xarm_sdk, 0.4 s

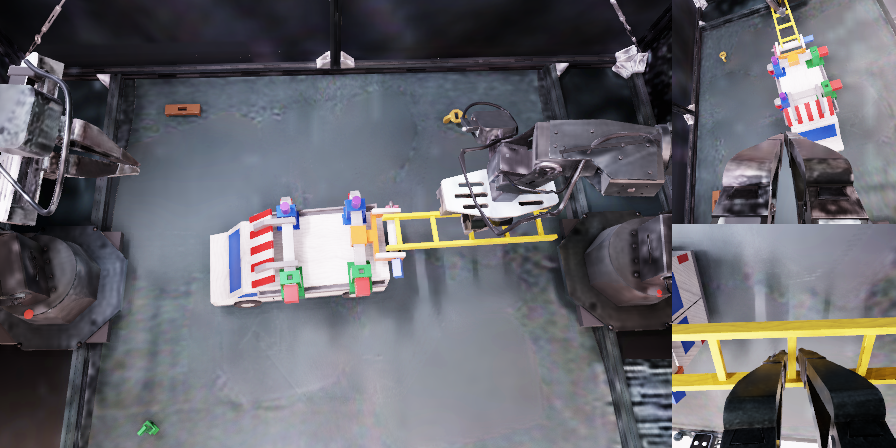R 39 -183 154, 2 9 -100, 6 -99 -8, 5. L 47 233 362, 5 -71 -70, -96 15 -22, 0. Camera -188 29 822, 34 -2 -94, -3 -100 1
right.set_servo_cartesian([39.5, -182.8, 154.0, -175.2, -1.2, 3.5])
right.set_gripper_position(64)
left.set_servo_cartesian([47.4, 233.2, 362.0, -162.5, -42.6, -110.8])
left.set_gripper_position(0)

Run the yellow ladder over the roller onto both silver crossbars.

right.set_servo_cartesian([39.7, -177.3, 146.4, -176.2, -1.3, 3.5])
right.set_gripper_position(0)
left.set_servo_cartesian([47.6, 233.3, 362.1, -162.5, -42.6, -110.7])
